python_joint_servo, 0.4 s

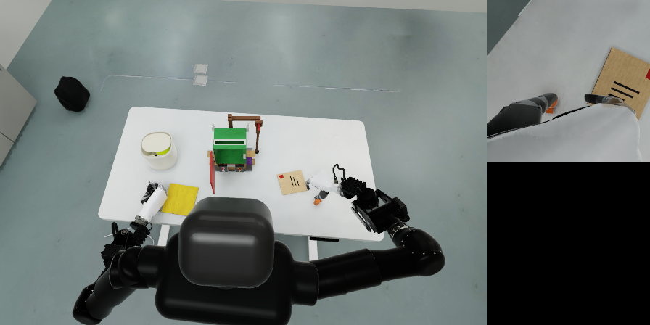R joints 70 -72 -8 95 -103 3 21, 351 -302 33, -18 27 -95, 79 61 2, 35, tips -25 133 202, -32 183 214, -39 127 163, -60 130 156, -82 134 150. L joints 25 22 -84 -92 -127 19 13, 359 363 -9, 69 46 -56, 56 -83 1, 33, tips 28 112 189, 30 181 200, 37 127 148, 58 132 141, 79 136 135. Camera -81 -48 1099, 47 2 -88, 4 -100 -1
right.servo_j([1.229, -1.261, -0.137, 1.659, -1.800, 0.060, 0.370])
right.gripper.move(0.035)
right.move_thumb(-0.025, 0.133, 0.202)
right.move_index(-0.032, 0.183, 0.214)
right.move_middle(-0.039, 0.127, 0.163)
right.move_ring(-0.060, 0.130, 0.156)
right.move_little(-0.082, 0.134, 0.150)
left.servo_j([0.439, 0.390, -1.474, -1.611, -2.213, 0.336, 0.221])
left.gripper.move(0.033)
left.move_thumb(0.028, 0.112, 0.189)
left.move_index(0.030, 0.181, 0.200)
left.move_middle(0.037, 0.127, 0.148)
left.move_ring(0.058, 0.132, 0.141)
left.move_little(0.079, 0.136, 0.135)

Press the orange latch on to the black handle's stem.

right.servo_j([1.200, -1.272, -0.150, 1.632, -1.785, 0.038, 0.365])
right.gripper.move(0.040)
right.move_thumb(-0.025, 0.133, 0.201)
right.move_index(-0.032, 0.182, 0.214)
left.servo_j([0.441, 0.392, -1.475, -1.617, -2.214, 0.334, 0.219])
left.gripper.move(0.016)
